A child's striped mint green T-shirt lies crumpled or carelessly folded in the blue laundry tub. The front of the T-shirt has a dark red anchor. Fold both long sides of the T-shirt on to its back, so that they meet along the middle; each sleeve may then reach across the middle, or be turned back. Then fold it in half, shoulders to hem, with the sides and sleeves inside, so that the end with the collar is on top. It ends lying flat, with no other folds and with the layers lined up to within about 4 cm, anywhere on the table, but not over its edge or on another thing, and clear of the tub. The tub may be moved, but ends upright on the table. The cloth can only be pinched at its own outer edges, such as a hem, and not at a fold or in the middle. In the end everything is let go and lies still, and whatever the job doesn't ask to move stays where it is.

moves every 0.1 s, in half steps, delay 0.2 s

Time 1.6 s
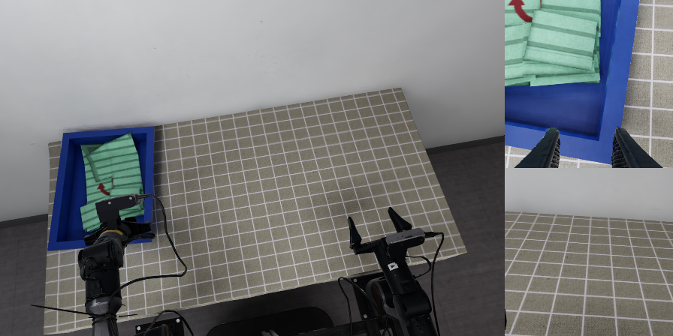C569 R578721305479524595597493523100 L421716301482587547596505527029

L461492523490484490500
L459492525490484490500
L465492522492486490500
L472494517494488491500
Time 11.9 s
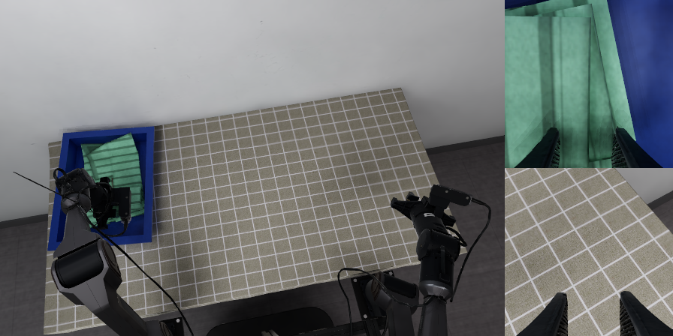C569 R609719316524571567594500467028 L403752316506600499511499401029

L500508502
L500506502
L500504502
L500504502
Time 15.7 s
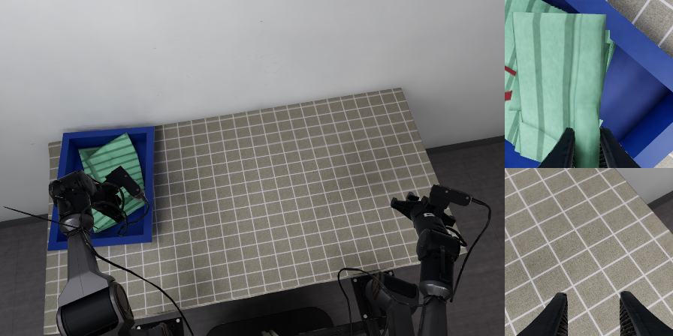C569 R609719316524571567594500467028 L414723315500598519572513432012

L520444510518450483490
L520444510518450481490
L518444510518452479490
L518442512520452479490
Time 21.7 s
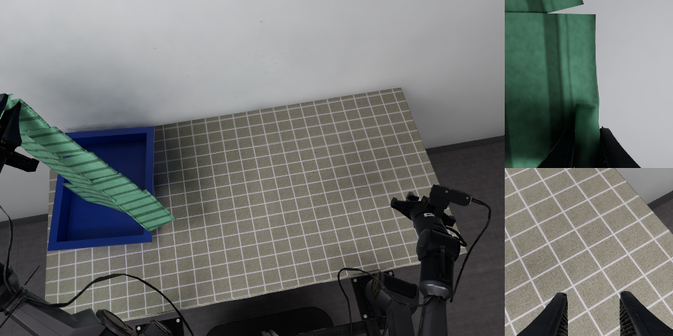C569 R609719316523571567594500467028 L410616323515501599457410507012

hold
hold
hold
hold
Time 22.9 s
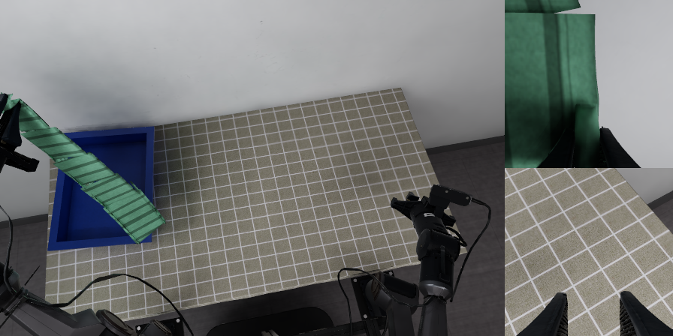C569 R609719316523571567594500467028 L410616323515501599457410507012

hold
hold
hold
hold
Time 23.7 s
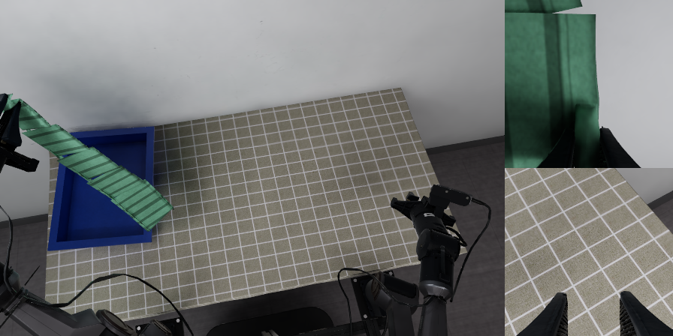C569 R609719316523571567594500467028 L410616323515501599457410507012

hold
hold
hold
hold
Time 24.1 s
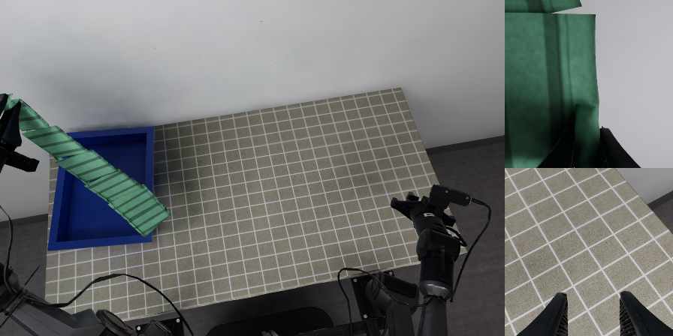C569 R609719316523571567594500467028 L410616323515501599457410507012

hold
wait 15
L516512499498506498490
L535522501497512493490
L561530502498520498490
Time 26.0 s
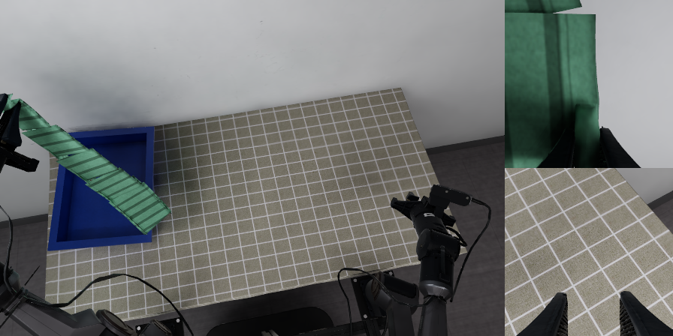C569 R609719316523571567594500467028 L410617323515501599456410507012

L581528503504526503490
L589526503505528507490
L591530501508528512490
L589536501509528516490
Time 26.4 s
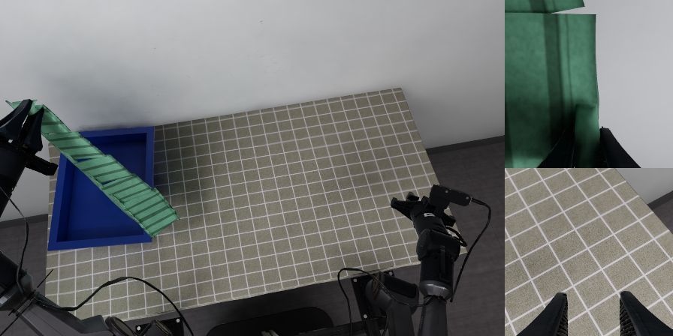C569 R609719316523571567594500467028 L420622324525501597457410512012

L577534501509526516490
L565544502507522516490
L559556501505520515490
L559568501503520515490
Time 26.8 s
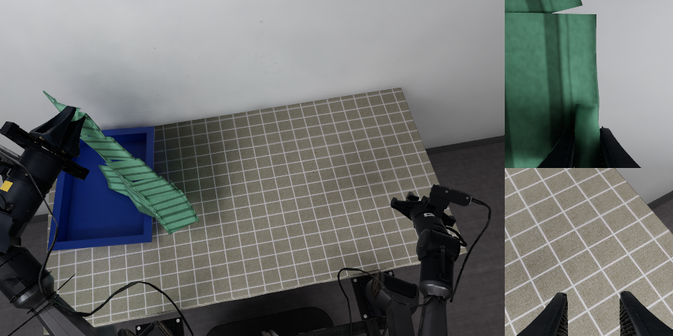C569 R609719316523571567594500467028 L433628324538500593466407514012

L541548500502516511490
L541548500502516513490
L547552499501518515490
L558566497499520516490
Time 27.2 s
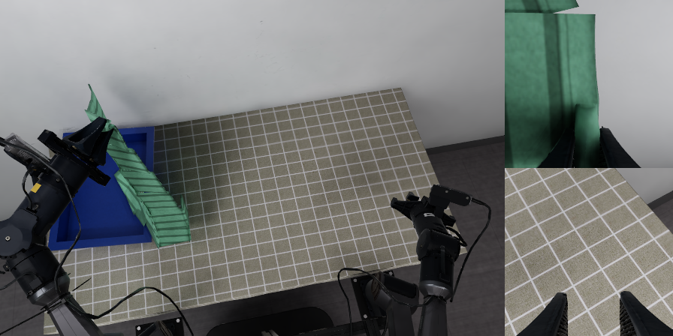C569 R609719316523571567594500467028 L440638325545503589474405516012

L545548497500516512490
L545550499499518516490
L551554500496520520490
L557564501495524524490
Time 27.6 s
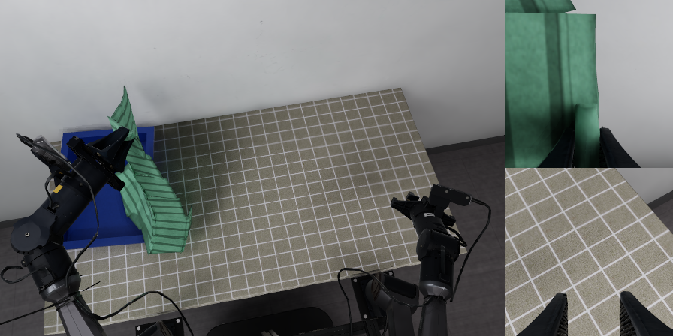C569 R609719316523571567594500467028 L447647325552507585483403519012

L561572502493526525490
L562576506491528527490
L555568509489526524490
L555572511487528526490
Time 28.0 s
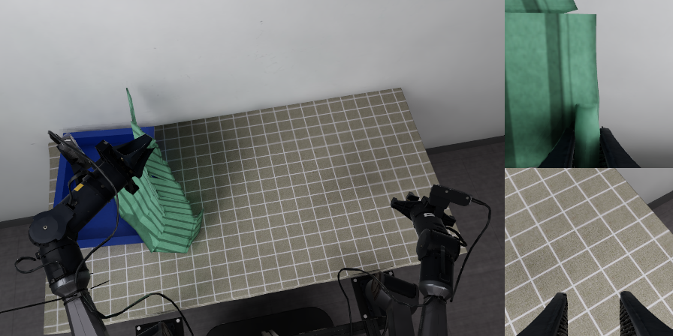C569 R609719316523571567594500467028 L456656324560516578498402521012

L557574511487530526490
L549562509490526522490
L551562508489528524490
L555564509489530526490
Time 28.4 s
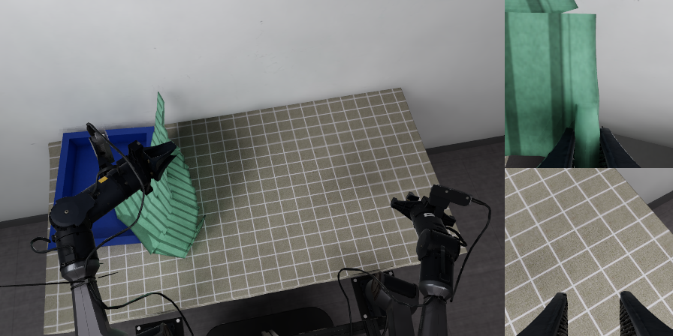C569 R609719316523571567594500467028 L465667326567529568514405526012

L549558508492526523490
L554560506490528522490
L558560505489528524490
L556556505490526522490
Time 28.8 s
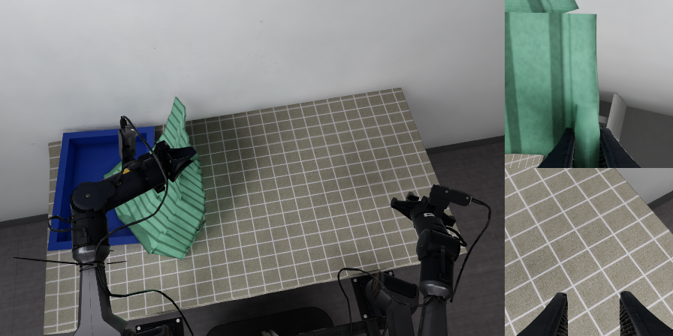C569 R609719316523571567594500467028 L473675327572540557529408528012

L558558505488524522490
L560560505488524522490
L562562506488522522490
L564564506488518522490
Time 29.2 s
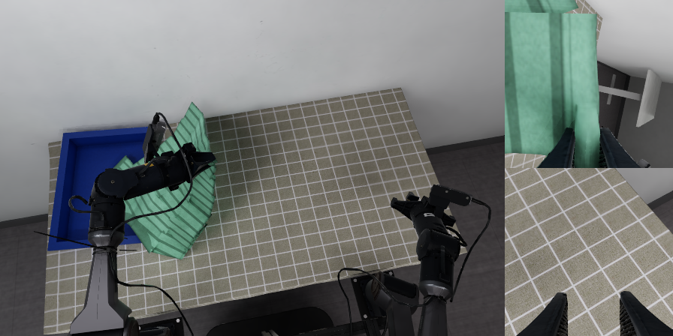C569 R609719316523571567594500467028 L483683327573552544544414526012

L566564507490516522490
L568566507490514522490
L548550507493510517490
L548550507493506517490
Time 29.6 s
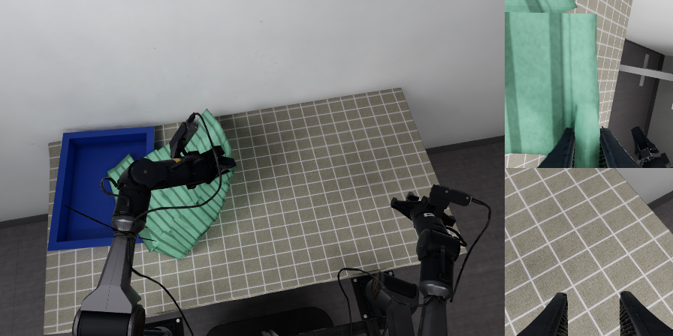C569 R609719316523571567594500467028 L494693327571562534557422525012

L554552506495504517490
L564560508494504519490
L548548507495504513490
L548550507495502513490
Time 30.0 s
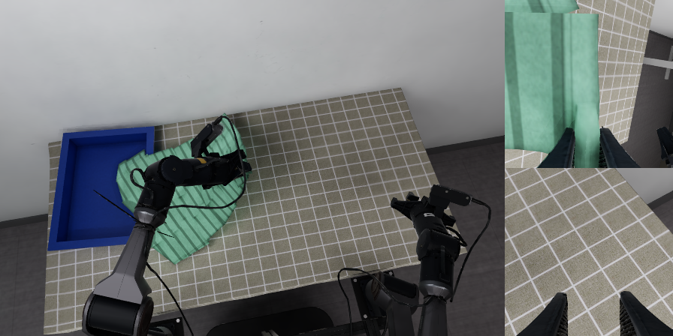C569 R609719316523571567594500467028 L503700327566569530565428524012

L552554506495500513490
L562562508497500516490
L548550505495500513490
L546552507497498514490
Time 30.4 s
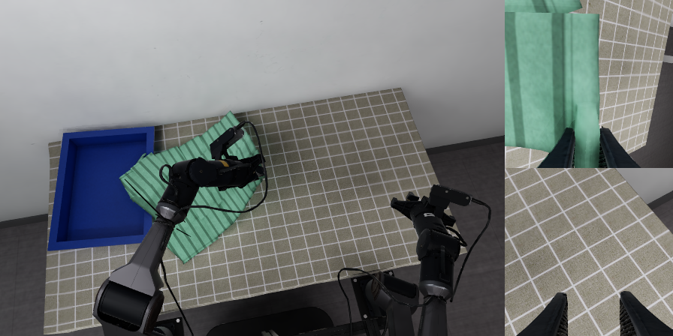C569 R609719316523571567594500467028 L512708327561574528570433524012

L550556506498498512490
L560564505497496514490
L546552505498498510490
L546552505498496510490
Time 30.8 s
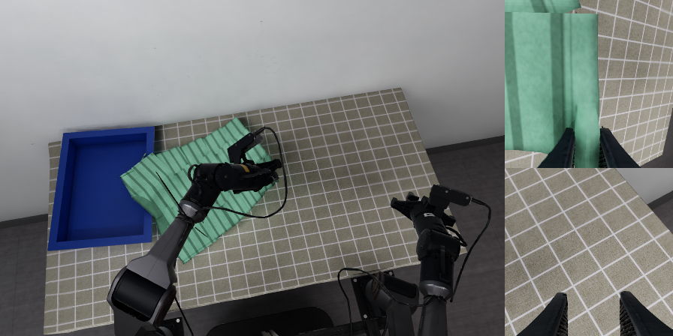C569 R609719316523571567594500467028 L520716327556578527574438524012

L550554506498496510490
L560564505500494512490
L546552503498496510490
L546552503498496508490
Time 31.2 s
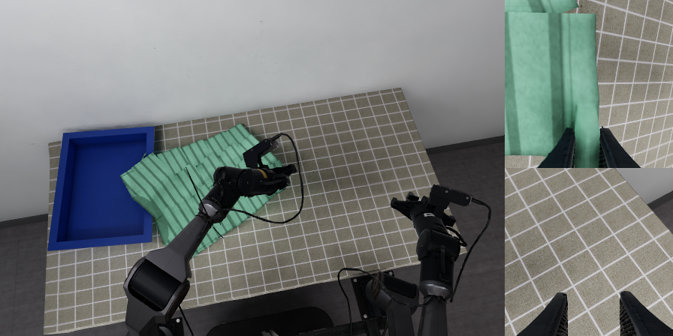C569 R609719316523571567594500467028 L528725327552581527577442526012

L552554506498494508490
L562562506500494508490
L569568503500492510490
L569568503500492510490
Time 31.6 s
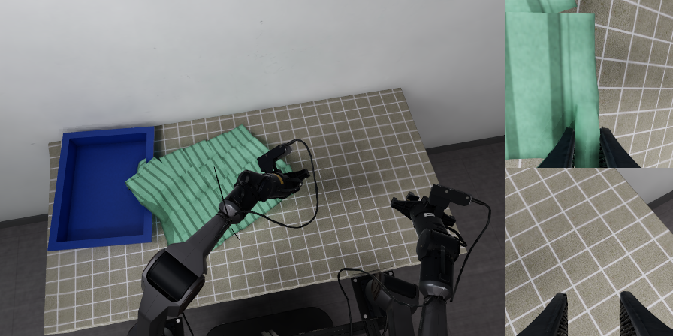C569 R609719316523571567594500467028 L536733327548583528579445529012

L554552504500494508490
L554552504501494506490
L558552505501494506490
L550544504501494504490
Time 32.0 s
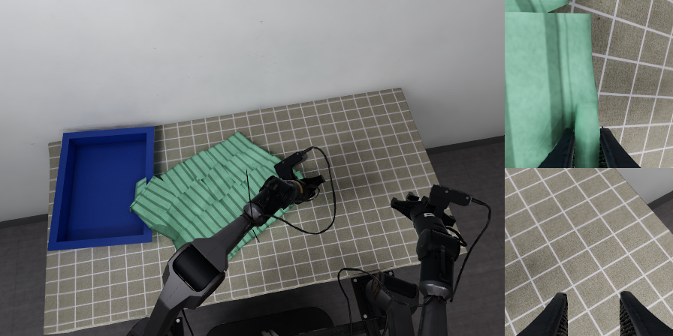C569 R609719316523571567594500467028 L545742327543586529580449532012

L544546502501496506490
L536542503499496506490
L534540504499496506490
L527538499499496506490
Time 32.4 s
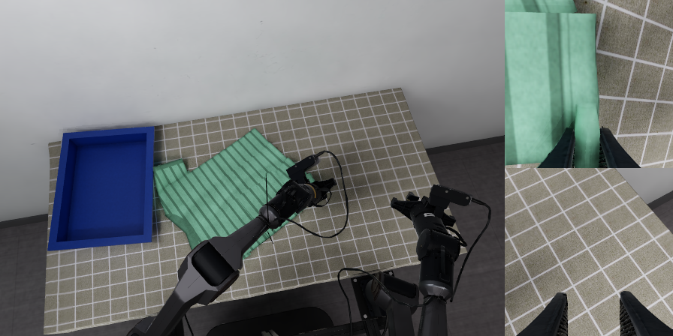C569 R609719316523571567594500467028 L554748328541585531580449533012

L521534498499498506490
L517528497
L513524498
L511524498
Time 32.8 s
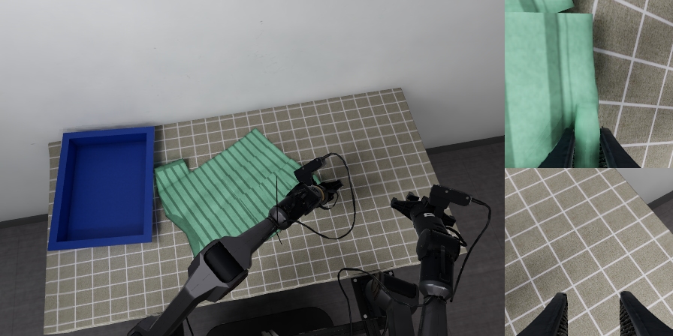C569 R609719316523571567594500467028 L558752328540586532580450534012

L511524498
L511524498499498506490
L509522498499498506490
L505518497
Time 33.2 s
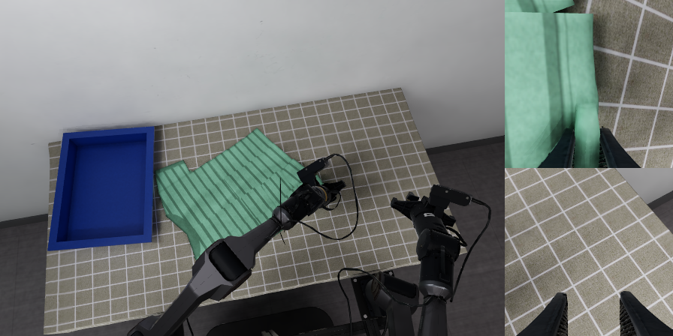C569 R609719316523571567594500467028 L560754329540586532580450534012

L501514496
L498512498
L498512498
L498512498
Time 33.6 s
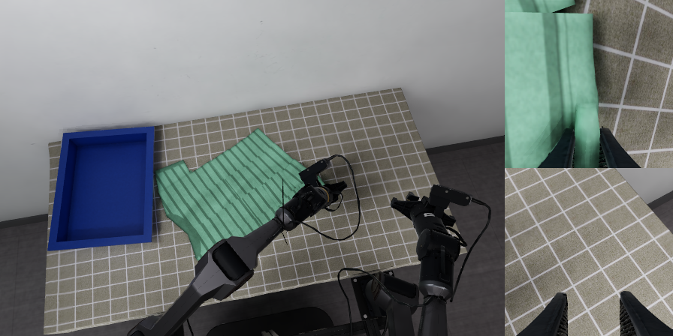C569 R609719316523571567594500467028 L561755329540586532580450535012

L498512498
L499510496
L498506498
hold
hold
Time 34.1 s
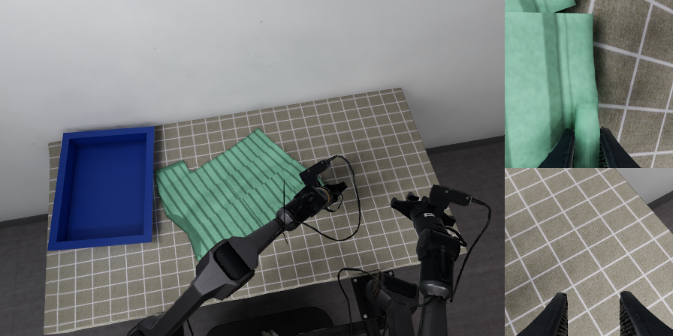C569 R609719316523571567594500467028 L561756328538587532581452534012

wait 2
L500500500500500500517
L500500500500500500517
L500500500500500500513
hold
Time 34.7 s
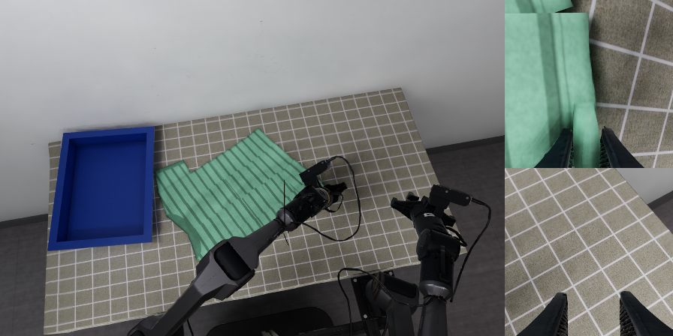C569 R609719316523571567594500467028 L561756328538587532581452534026

hold
hold
hold
R489500504500494500500 L496494497
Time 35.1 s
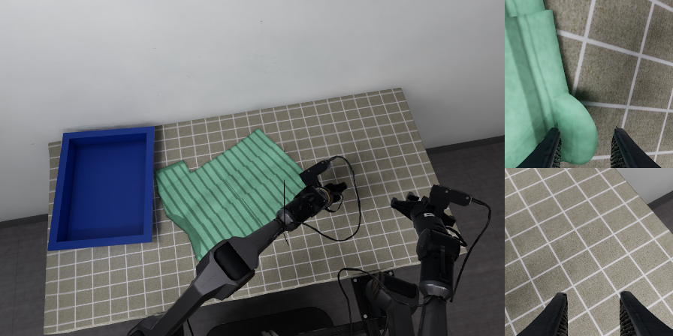C569 R609719316523571567594500467028 L561756328538587532581452534027

R480500506500490500500 L493486495
R455500512500478498500 L484462489
R433500518500468500500 L476436485
R417500517500460500500 L464426497505506505500
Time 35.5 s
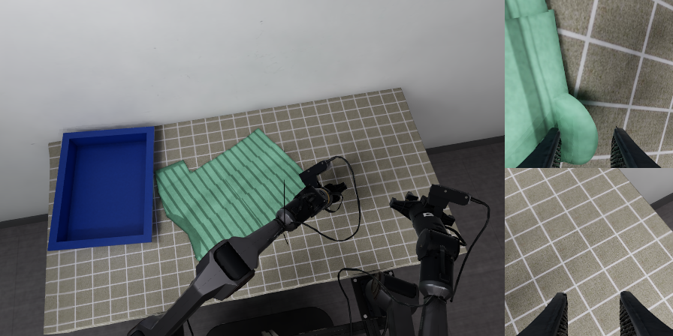C569 R607719316520571568596500471028 L560756327537587531581453535027

R412500514500458500500 L453430511508512512500
R435500508500468500500 L459456512506512511500
R436500504500468500500 L442480527509516518500
R429500500500466500500 L429492539512522523500
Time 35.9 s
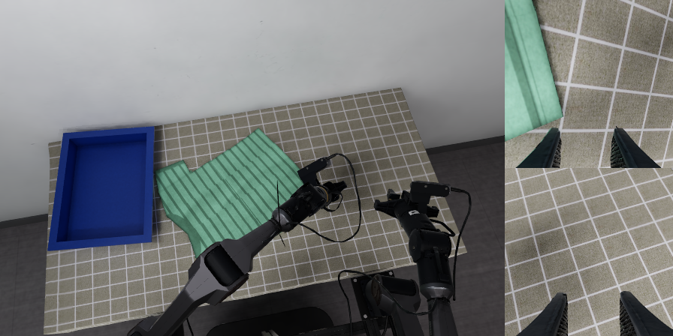C569 R594719319505571571600500493028 L556746327536588532584455530027

R437500500500470500500 L436496535512520521500
R434500495500470500500 L428498537512522523500
R428500492500466500500 L424498536511524527500
R436500492502470500500 L435496530510522522500
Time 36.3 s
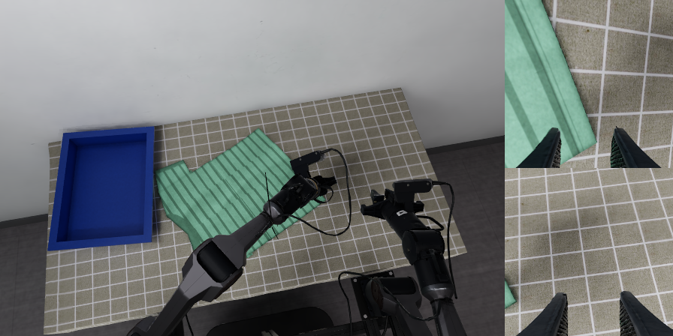C569 R584719319493571570600500509028 L547746332530590533591463519027

R437500488502470500500 L427496531508524524500
R430500482502466500500 L420496533509526526500
R440500484500470500500 L430496527508524524500
R437500478500468500500 L425496528506526523500
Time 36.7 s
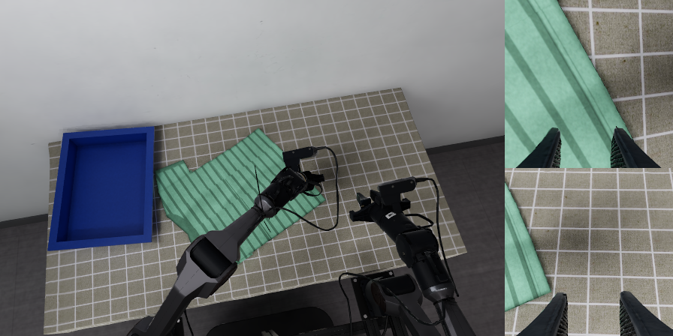C569 R573719317481571568596500527028 L537747337523592533597474505027

R432500473502466500500 L419496527505528525500
R441500476502470500500 L431494521504524523500
R441500470500470500500 L422494522503524525500
R438500464500466500500 L419494521503528527500
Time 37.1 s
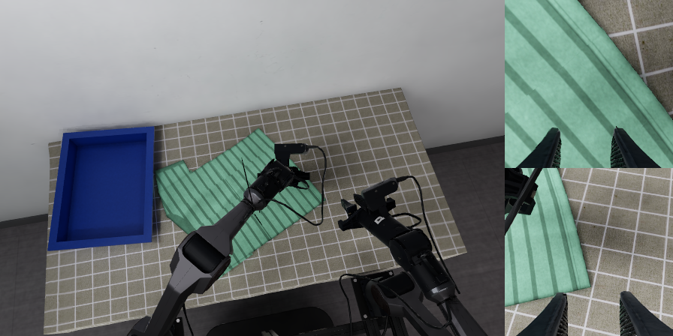C569 R562719313468571563589500545028 L525748342516593533599487490027

R445500467500470500500 L430494517504524523500
R448500463502470500500 L421494517502526523500
R443500456502466500500 L415496516499528524500
R451500460500470500500 L428494513500524522500
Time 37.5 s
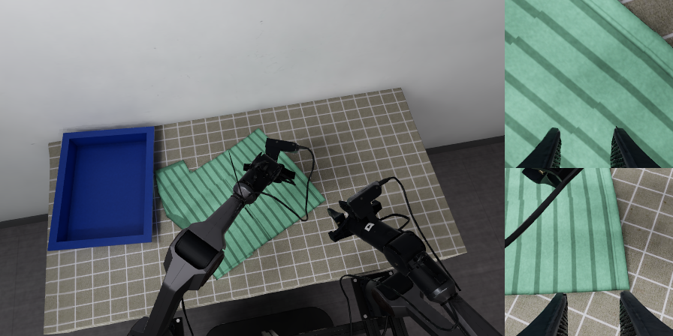C569 R554719308458571557581500559028 L515748345508594532597499477027

R452500454500470500500 L422494511497526524500
R449500447500466500500 L417494510497528524500
R458500455500470500500 L430494505498526522500
R462500454500472500500 L420494505496526522500
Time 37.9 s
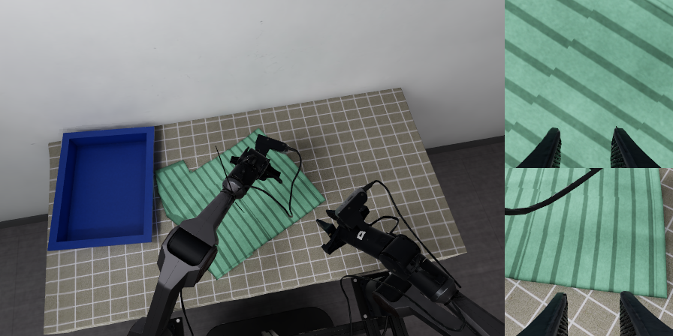C569 R545719300448571548568500573028 L504748347502595530592510463027

R461500448502470500500 L414494504493528523500
R466500455500474500500 L426494502494524521500
R476500467500480500500 L420492501494526521500
R483502474500484500500 L415494498492528523500
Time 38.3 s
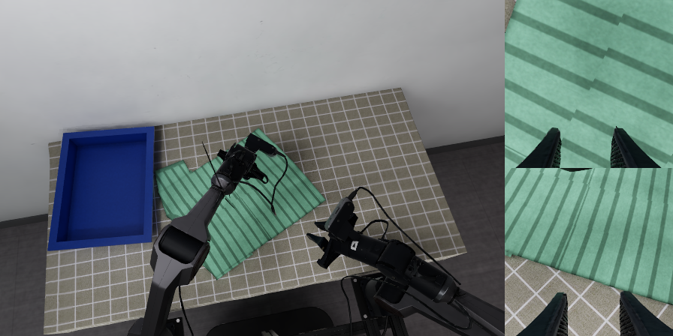C569 R539719292441571539555501583028 L492748349495596528584520449027

R487500481502488500500 L429492497492526519500
R490500486500492500500 L423494495490526520500
R495500493 L424492493490526520500
R496500497 L428494492490524518500
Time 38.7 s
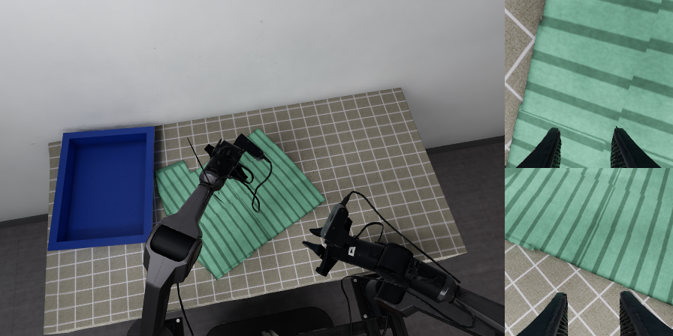C569 R537719289439571535550500587028 L481748349489596525574525437027

L436500494491520515500
L448506494491516513500
L458508494492512509500
L464510495495510507500
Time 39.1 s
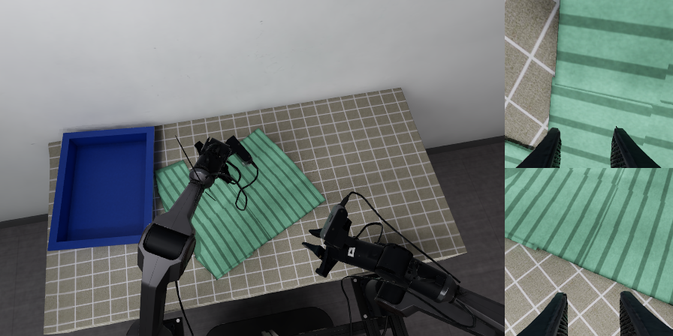C569 R537719289438571535550500587028 L472749349483596523563528427027

L469512494495508507500
L474514495495506505500
L480516498
L484518499
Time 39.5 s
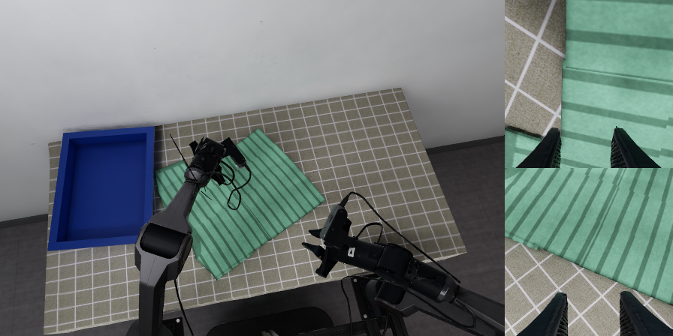C569 R537719289438571535549500587028 L467750349481596521559528424027

L484522501
L487520502
L490516500
L490512498
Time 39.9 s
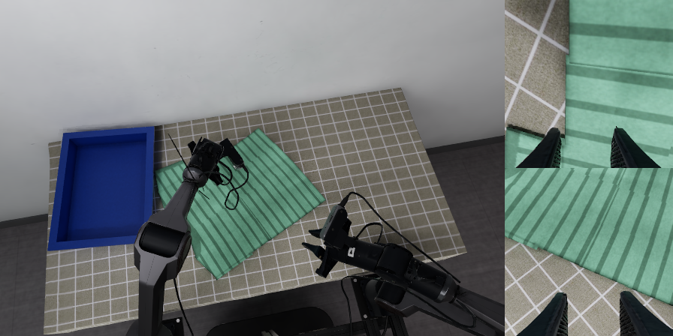C569 R537719289438571535549500587028 L466751349481596521558528424027

L493510497
L493510497
L492508498
L494506499
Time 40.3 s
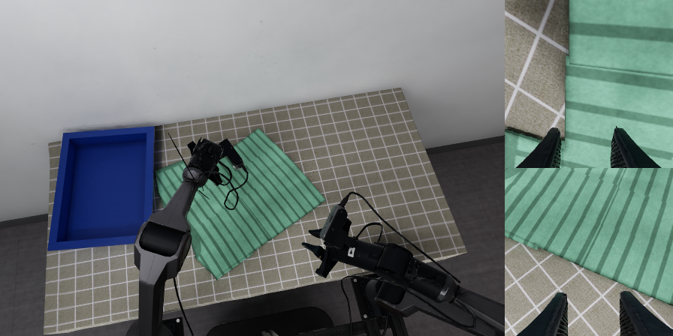C569 R537719289438571535549500587028 L466752349481596521558528424027

L496504499
L498504500
hold
hold
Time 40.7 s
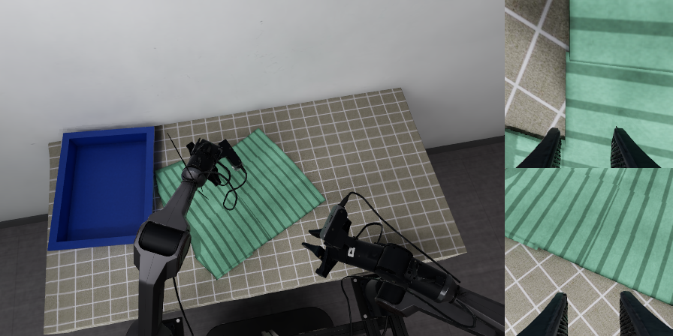C569 R537719289438570535549500587028 L465753349481596521558528423027

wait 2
L499502504500502502500
L497506507
L496508511500504500500
L497506516
L499502518502504498500
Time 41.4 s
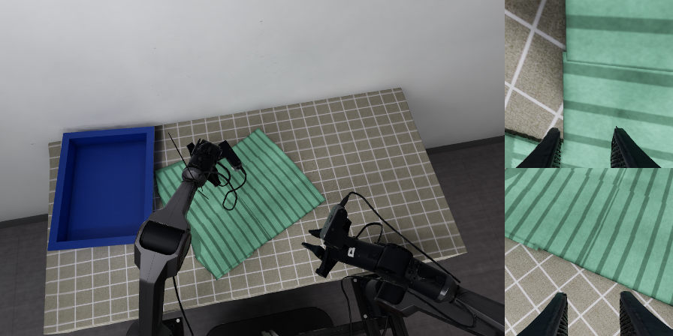C569 R537719289438570535549500587028 L464755349480596519557527422027

L501504516
L502506513
L502504511
L502506509
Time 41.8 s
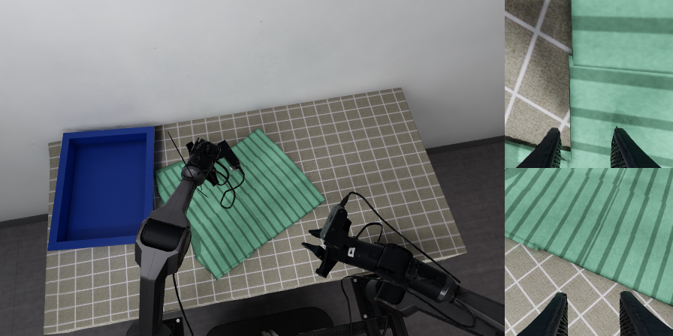C569 R537719289438570535549500587028 L463756351480596520555527421027

L502508509
L502506509
L502508509
L500510508
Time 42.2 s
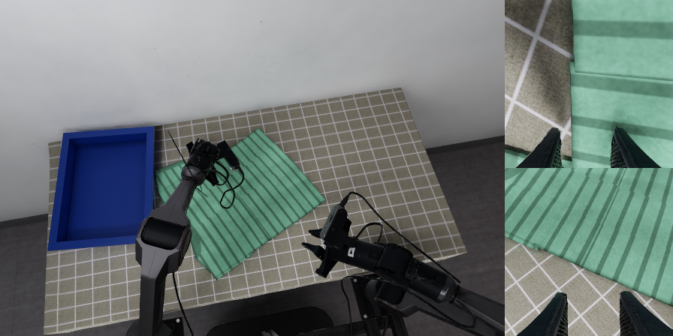C569 R537719289438570535549500587028 L463758352481596520555528421027

L500506508
L500512508
L500500500500500500500
hold
hold
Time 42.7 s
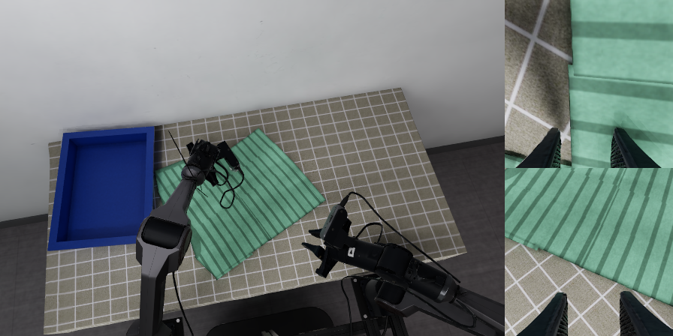C569 R537719289438570535549500587028 L463759352481596520555528421027

hold
L500502500500500500472
L500504502500500500472
L500504498500500500486
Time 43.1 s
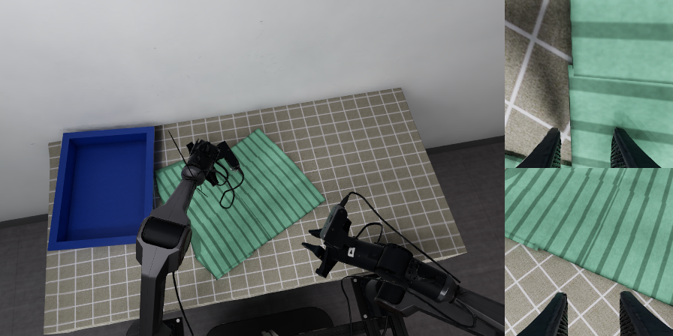C569 R537719289438570535549500587028 L463759352481596521555528421015

L502502498500500500489
L502500498500500500489
L502500498500500500489
hold
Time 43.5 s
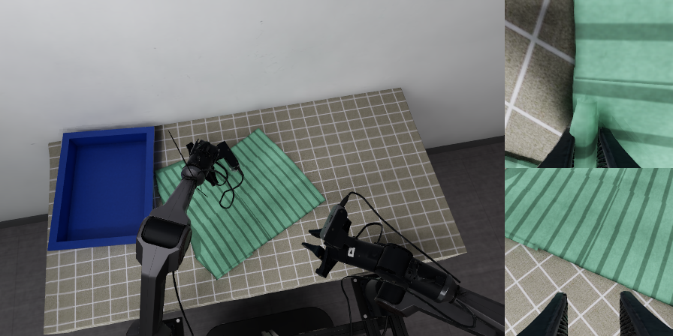C569 R537719289438570535549500587028 L463759352481596520555528421012

hold
L503482496
L505464493504498503490
L509436487507498503490
L511410484511498506490
L521398474511498506490
L527400465511498506490
L536416450511498506490
